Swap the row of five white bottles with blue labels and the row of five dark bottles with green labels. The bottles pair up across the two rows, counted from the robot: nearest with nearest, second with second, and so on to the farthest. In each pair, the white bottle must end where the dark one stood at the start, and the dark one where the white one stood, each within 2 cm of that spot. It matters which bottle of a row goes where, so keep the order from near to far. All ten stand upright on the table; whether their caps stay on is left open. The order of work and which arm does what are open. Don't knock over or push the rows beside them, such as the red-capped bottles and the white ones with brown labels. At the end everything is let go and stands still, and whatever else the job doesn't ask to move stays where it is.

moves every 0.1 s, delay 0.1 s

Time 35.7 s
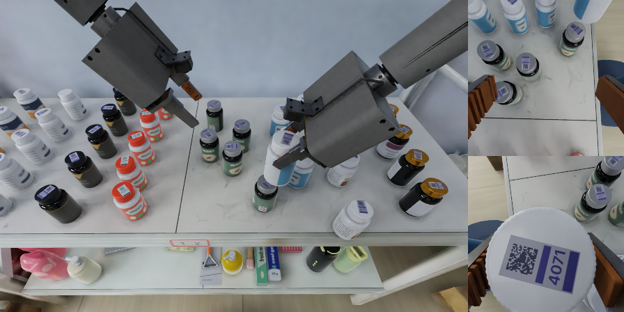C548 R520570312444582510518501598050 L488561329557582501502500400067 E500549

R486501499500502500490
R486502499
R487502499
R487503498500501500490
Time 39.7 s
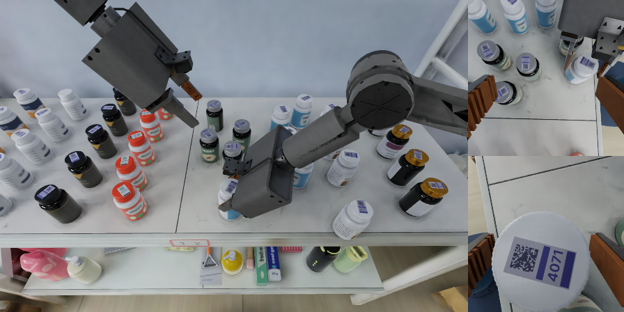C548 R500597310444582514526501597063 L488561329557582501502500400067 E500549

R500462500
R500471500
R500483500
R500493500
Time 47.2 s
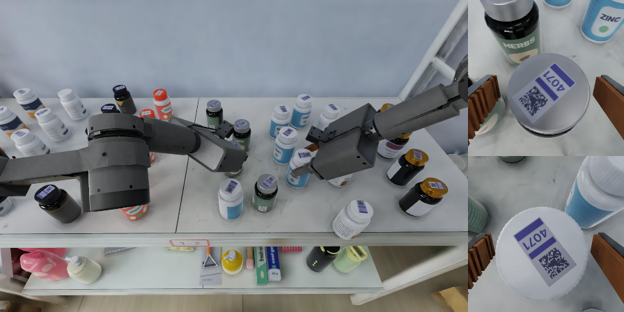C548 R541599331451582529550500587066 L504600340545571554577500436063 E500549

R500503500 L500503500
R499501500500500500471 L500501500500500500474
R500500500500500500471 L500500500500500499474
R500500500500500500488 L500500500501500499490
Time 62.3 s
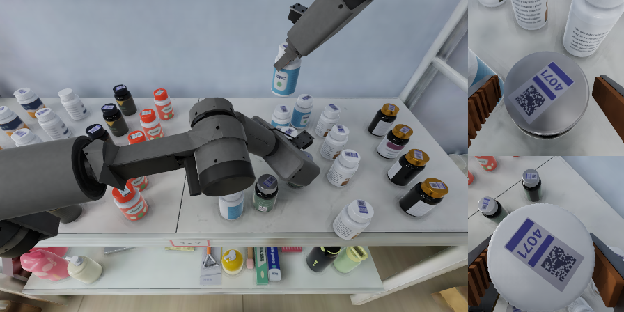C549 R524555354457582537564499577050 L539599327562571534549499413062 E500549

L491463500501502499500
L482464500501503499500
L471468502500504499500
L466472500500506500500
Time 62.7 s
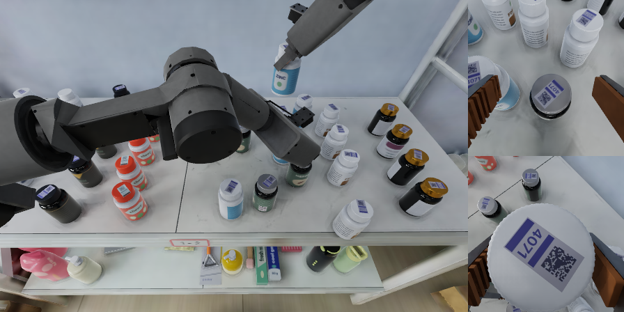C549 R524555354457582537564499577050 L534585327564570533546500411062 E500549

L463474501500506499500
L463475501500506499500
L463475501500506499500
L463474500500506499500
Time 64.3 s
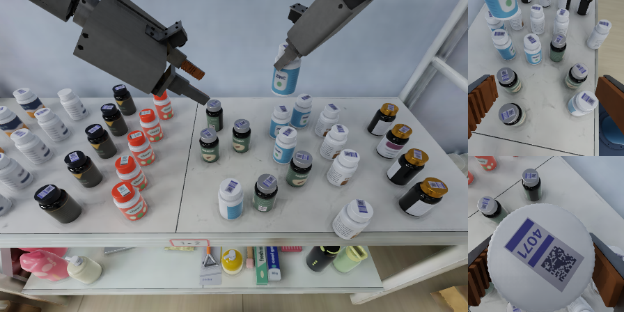C549 R524555354457582537564499577050 L487552327573567513517500402066 E500549

R497503498
R494507496
R493509495
R493510495500499500490
R493509495
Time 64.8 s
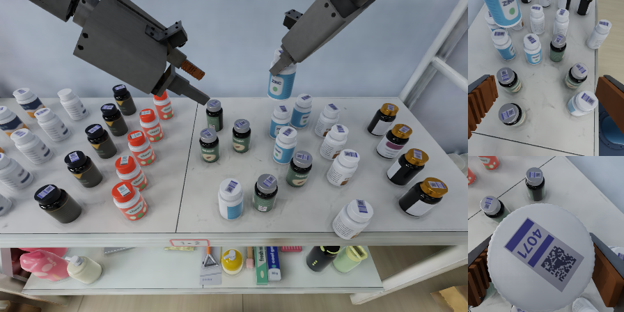C549 R521558352456582537564500577050 L487552327573567513517500402066 E500549

R492509495
R492508494
R491508494500499500490
R491508494
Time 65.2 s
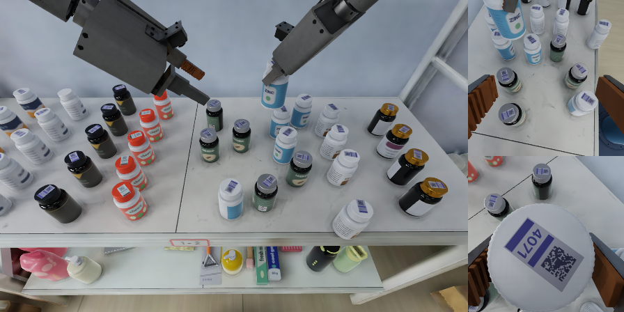C549 R518561350456582536563500577050 L487552327573567513517500402066 E500549

R491508494500499500490
R491507494
R491507494
R491507493500499500490
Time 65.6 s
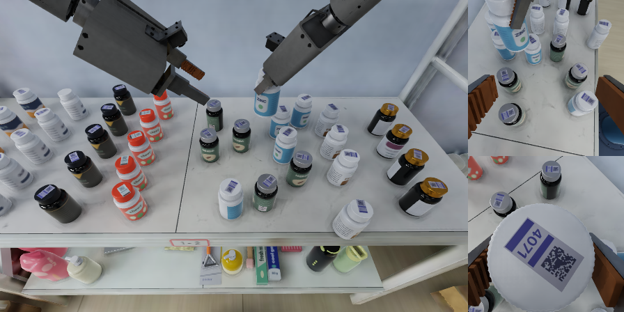C549 R514564348456582536563500578050 L487552327573567513517500402066 E500549

R491507493
R491507494500499500490
R491507494
R490507494500499500490
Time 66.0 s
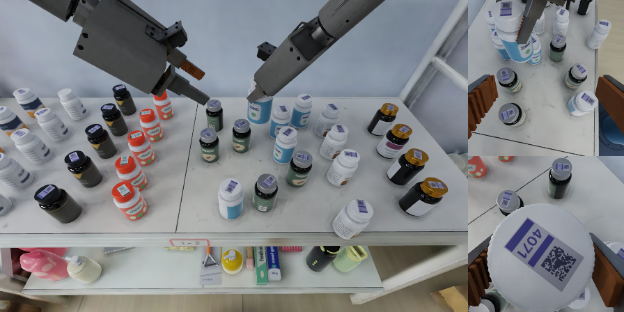C549 R511567345455582535562500579050 L487552327573567513517500402066 E500549

R490508493
R491508493
R491508494500499500490
R491508494
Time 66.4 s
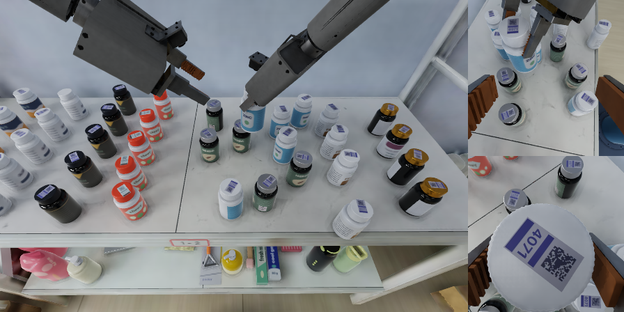C549 R507571343455582535561500579050 L487552327573567513517500402066 E500549

R491509494500499500490
R492509494
R492510495
R493510495500499500490
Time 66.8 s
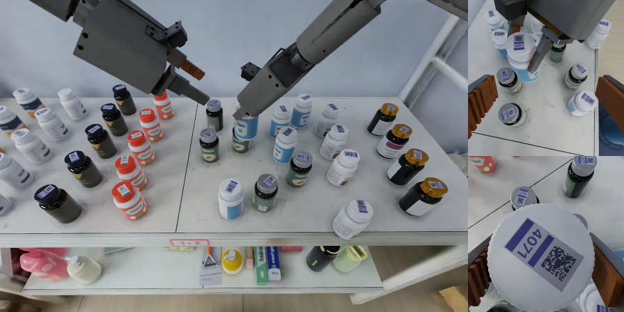C549 R504574340455582535560500580050 L487552327573567513517500402066 E500549

R493510495
R493511495
R494511496500499500490
R494512496
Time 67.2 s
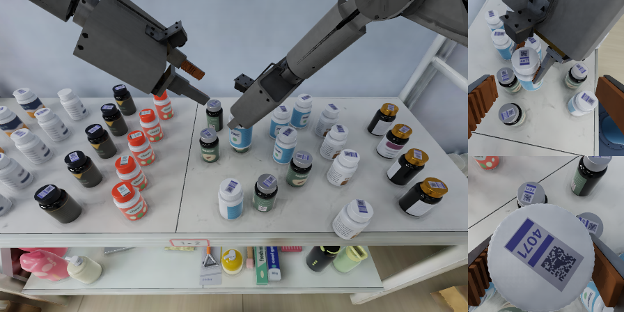C549 R501579338454582534559500580050 L487552327573567513517500402066 E500549

R495512496
R495512497
R496513497
R497513497
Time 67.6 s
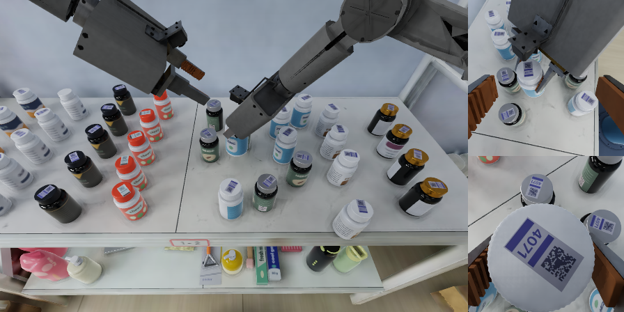C549 R499584337454582534559500581050 L487552327573567513517500402066 E500549

R497513498
R497513499500499500490
R498513499
R499514499
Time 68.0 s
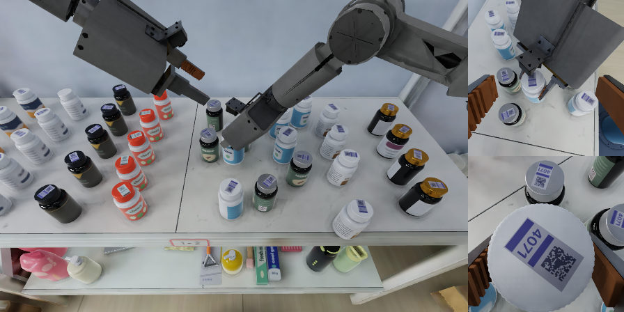C549 R497590336454582533558500582050 L487552327573567513517500402066 E500549

R499514499
R499514499
R500513500
R500513500
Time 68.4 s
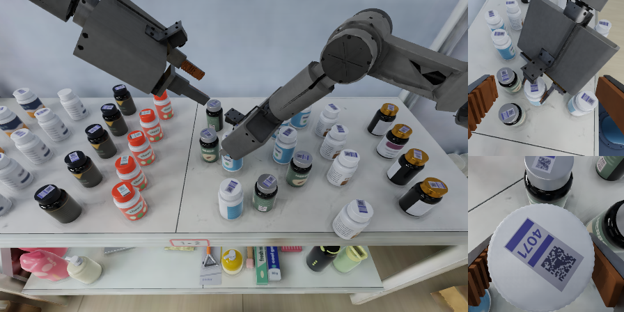C549 R497595335454582533558499582050 L487552327573567513517500402066 E500549

R500513500
R500510500
R500507500
R500503500500500500514
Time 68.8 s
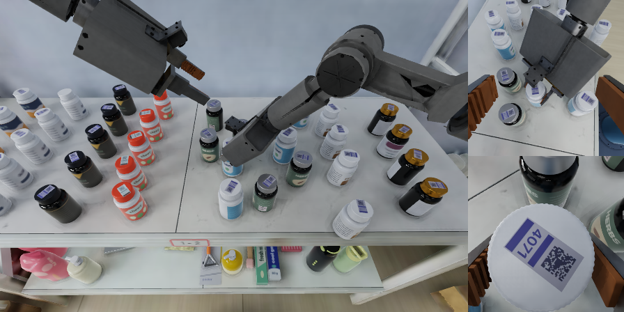C549 R497600335454582533558500582050 L487552327573567512517500402066 E500549

R500501500500500500512
hold
hold
hold
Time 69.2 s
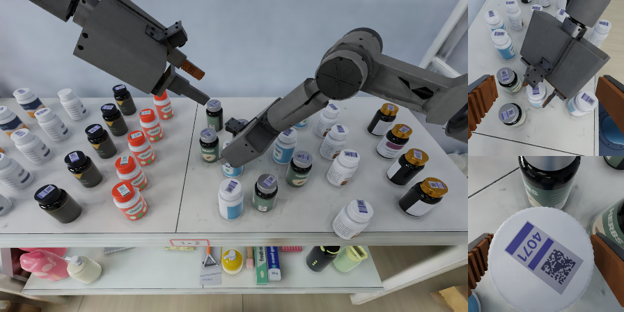C549 R497601335454582533558500582063 L487552327573567512517500402066 E500549

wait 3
R500490500
R500481500
R499469500
R500462500
R499471500
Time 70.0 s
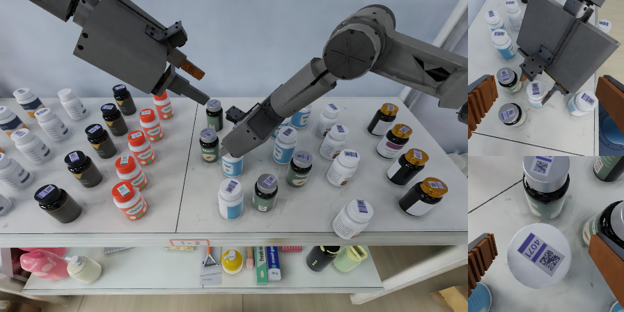C549 R497589336454582533558500582063 L487552327573567512517500402066 E500549

R499483500
R500493499
R500498500
hold
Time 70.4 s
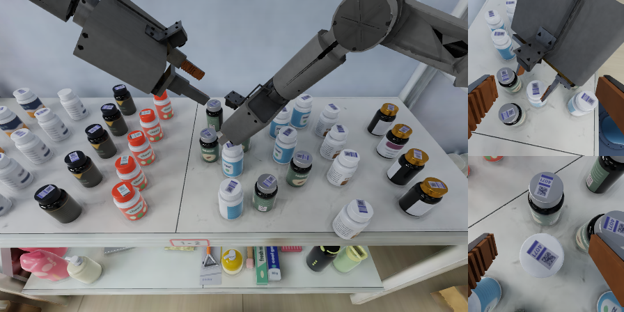C549 R497585336454582533558500581063 L487552327573567512517500402066 E500549

hold
R505500501500501501500 L500504502
R510500502 L500509505501501500500
R513500504501502501500 L500511507
R513500505 L500511507
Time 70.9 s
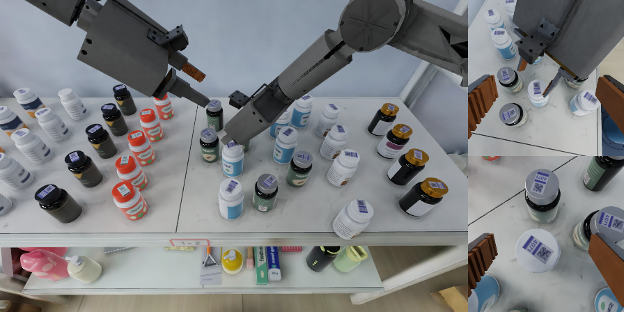C549 R499585336453582534559500581063 L487554328573567512516500401066 E500549

R513501505501502501500 L499512507
R513501504 L499512507500500499500
R513500504500502501500 L500511507
R513500505 L500512507
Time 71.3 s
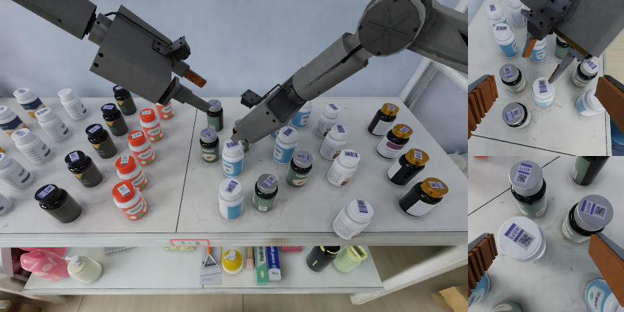C549 R504585338453581536561500579063 L487559331574567512516500401066 E500549

R513500505501502501500 L499512507
R513500504501503501500 L499511507
R514501504 L500511506
R513501504501502500500 L500512506500500499500
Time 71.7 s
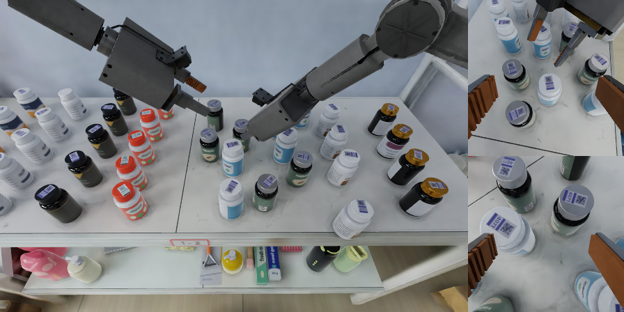C549 R510585339453580538563500577063 L486564334574566513517500401066 E500549

R513500505501502501500 L500512507
R513500505500502501500 L499512507
R514501504500502501500 L500511507
R513501504501502501500 L500511507
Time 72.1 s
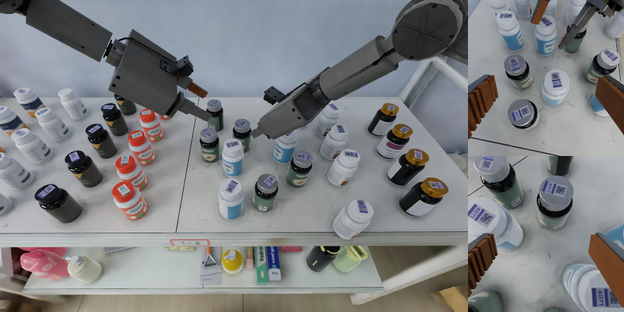C549 R516586341454579540565500576063 L486569337574566513517500401066 E500549

R513500505 L500512507
R513500504501502500500 L500512507500500499500
R513500504501503501500 L500512506
R513500504 L499511506
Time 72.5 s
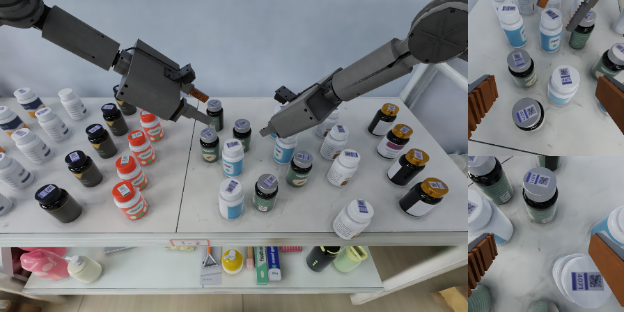C549 R521586342454578542567500574063 L486573340575565513516500401066 E500549

R508500503 L500506504
R507501502500501500504 L500506504
R508501503 L500508505
R508500503500502501500 L500508504
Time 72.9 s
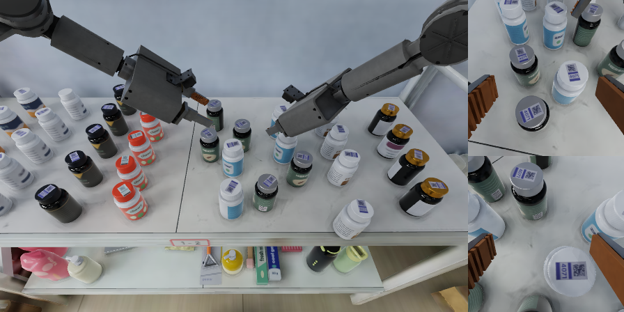C549 R524586344454578543569500573065 L486577342575565513516500401066 E500549

R508500502 L500506503
R508500502 L500506504500500499500
R507500503501501500500 L500506504
R506500502 L500505503
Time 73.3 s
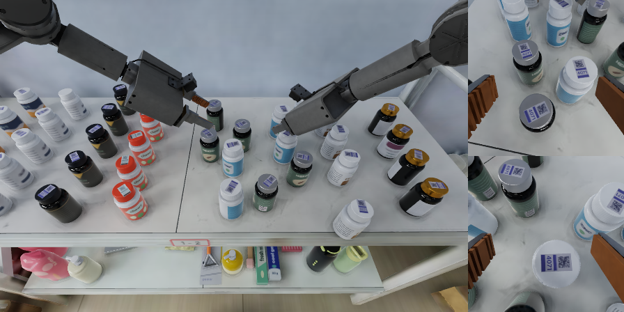C549 R528586345455577544570500571066 L486579344575565513517500401066 E500549

R504500501 L500505502
R503500501 L500505503
R502500501 L500504503
R502501501500501500500 L500503502
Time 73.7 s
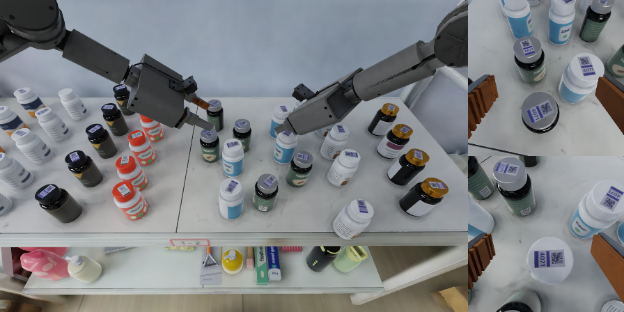C549 R529586345455577545570500571066 L486581345575564513517500401066 E500549

R502501501 L500503502
R502500501 L501503501
L500503501
L500503501
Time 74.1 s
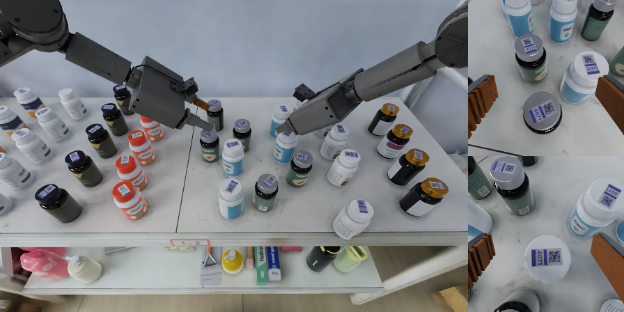C549 R530586345455577545571500570066 L486583345575564513516500401066 E500549

L500502502
L500502502
L500502501
L500502501
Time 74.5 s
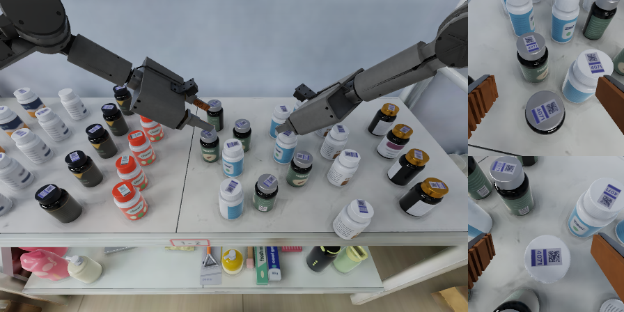C549 R530586345455577545571500570066 L486583346575564513517500401066 E500549

L500502501
L501502501
L501502501
L500503501
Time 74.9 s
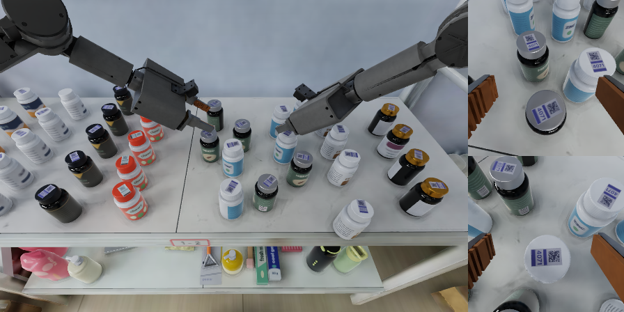C549 R530586345455577545571500570066 L486584346575564513517500401066 E500549

L500503501
L500502501500500499500
hold
hold
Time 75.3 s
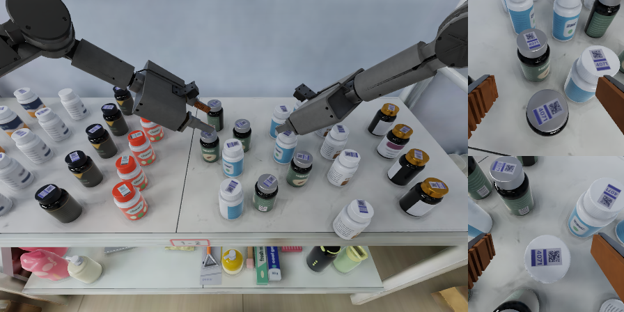C549 R530586345455577545571500571066 L486585347576564513516500401066 E500549

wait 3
R501502500 L500505500
R502504500 L500511500
R502508500 L500513500
R502512501 L500513500
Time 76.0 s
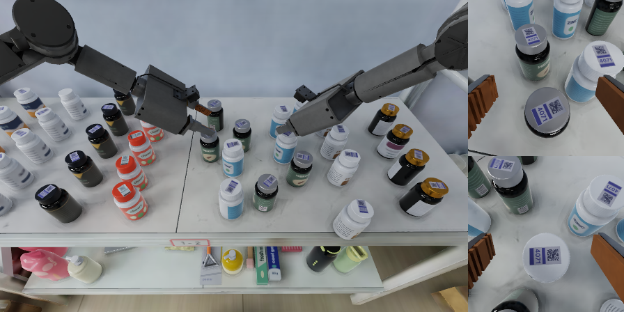C549 R530588345455577545571500570066 L486589347576564512516500401066 E500549

R501513501 L499513500
R500513500 L500513500
R500514499 L500513500
R501514500 L500513500
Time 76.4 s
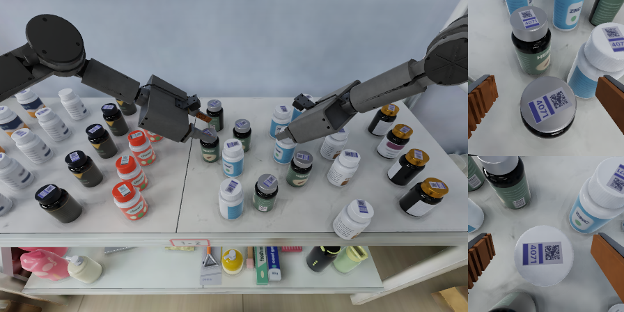C549 R530593346455577545571500571066 L486594347576564512516500401066 E500549

R500513500 L500513500
R500513500 L500513500
R500511500 L500511500
R500510500 L500510500
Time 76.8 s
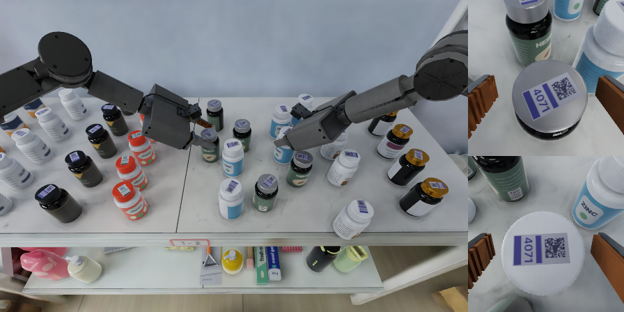C549 R530598346455577545571500571066 L486599347576564512516500401066 E500549

R500506500 L500506500
R500503500 L500503500
R500501500500500501471 L500501500501499500471
R500501500500500501471 L500500500501499500471
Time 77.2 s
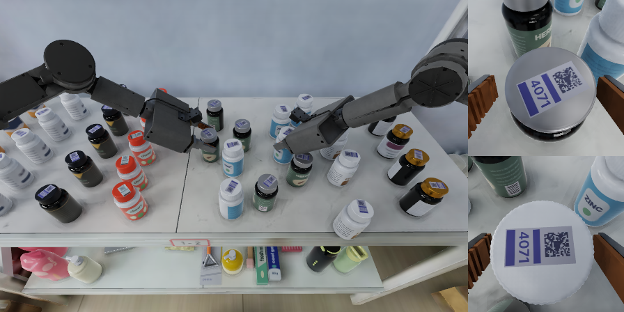C549 R530600346455577546571500571050 L486601347576564513517500401048 E500549

R501500500500501500488 L500500500500500500489
R501500500500500500488 L500500500500500500490
R500500500500500500488 L500500500500500500490
hold
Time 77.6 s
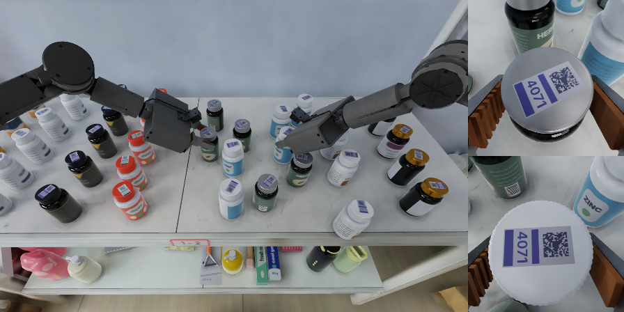C549 R531600346455576546571500570050 L485601347576564514517500402048 E500549

hold
hold
R500491500 L500495500
R500481500 L500489500
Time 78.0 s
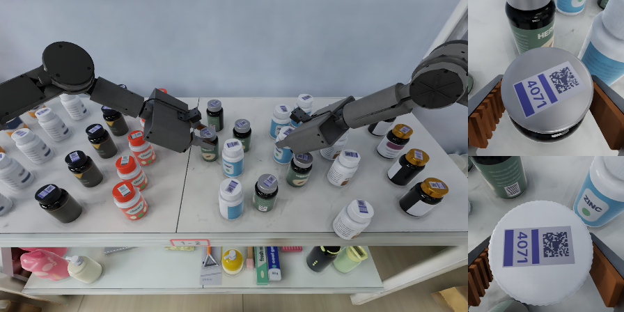C549 R531600346455577546571500570050 L485601347576564514517500402048 E500549

R500468500 L500481500
R500460500 L500475500
R500456500 L500473500
R500456500 L500474500
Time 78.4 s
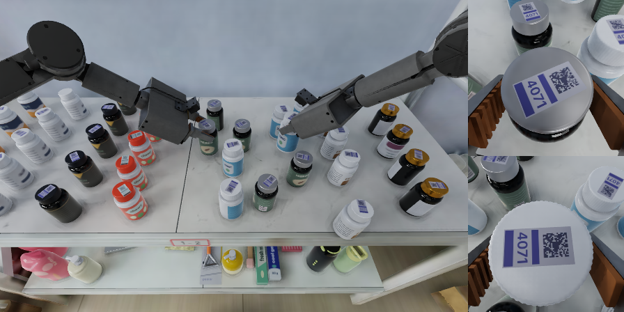C549 R531587346455577546571500570050 L485593347576564513517500402048 E500549

R503460510 L501475500
R507464520501498500490 L501476500
R510470527 L501476500
R511474531499498500490 L501475500
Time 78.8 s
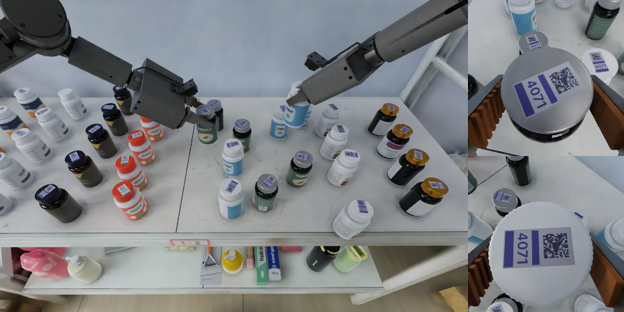C549 R534571352454577545570499571050 L485583347576564513517500401048 E500549

R511476531499497500490 L508476500500499500490
R510476530 L514477500500497500490
R507484521 L514484499
R502491510500499501490 L510490500501498500490
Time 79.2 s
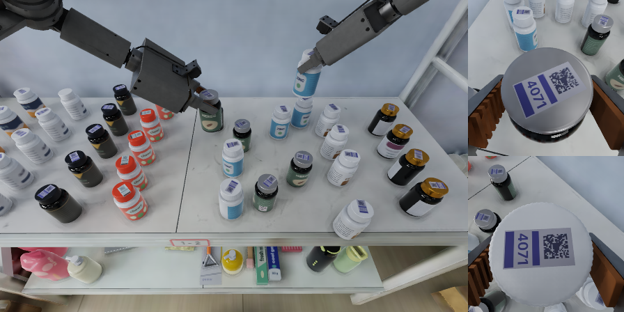C549 R540561365453577544568500573050 L489573347576564515520499402048 E500549

R500496504 L505496500
L501499500
L500499500
hold
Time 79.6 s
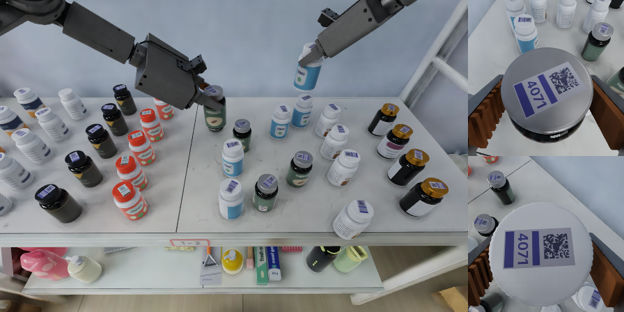C549 R540559366452576543568500574050 L491572347575564516521500402048 E500549

hold
L506499500
L511499500500498500490
L514499499500497500490
L514498499500498501490
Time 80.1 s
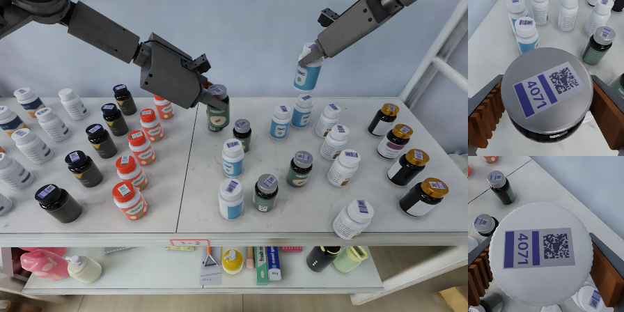C549 R540559366452576543567500574050 L493571347575564518524500403048 E500549

L514499500500498501490
L514500500500497500490
L514500500
L514500499500498500490
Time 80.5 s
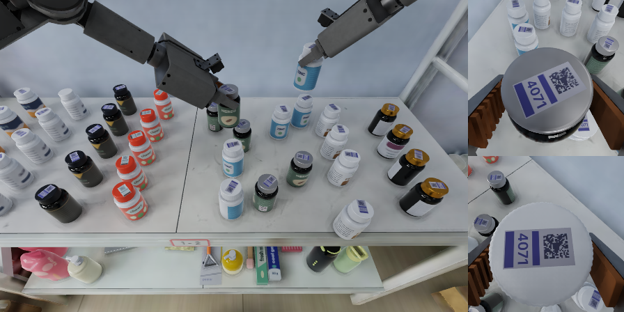C549 R539559366452576543567500574050 L499571347574564520527500404048 E500549

L514501499500497500490
L513502500501497500490
L513502500
L513503500500498500490
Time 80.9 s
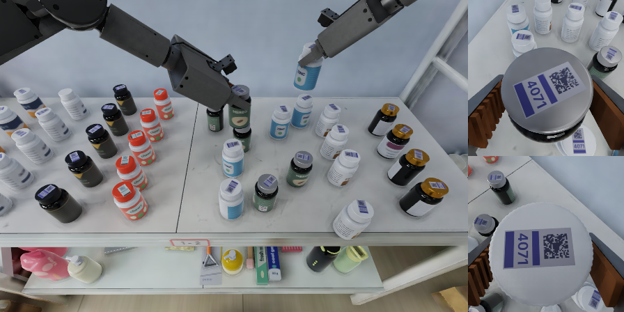C549 R539559366452576543567500574050 L505571346573564524531500405048 E500549

L514504500500497500490
L514504499500497500490
L513504499500497500490
L513505500
